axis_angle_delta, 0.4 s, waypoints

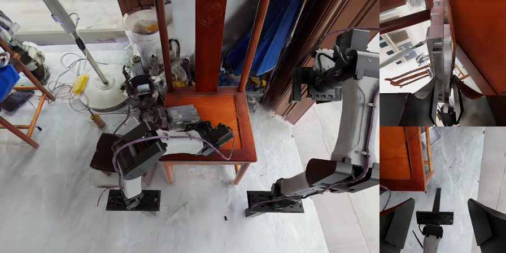R 277 -324 732, 46 2 -89, 0 -100 -2, 87. L 295 75 520, 83 26 -50, -51 -3 -86, 23. Camera -135 47 1297, 48 1 -88, 1 -100 -1

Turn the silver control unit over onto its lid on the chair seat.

right position: 0.0 0.0 0.0
left position: 1.0 -6.3 1.8; rotation: -0.11 -0.99 -0.13 15.9; gripper: 0.0
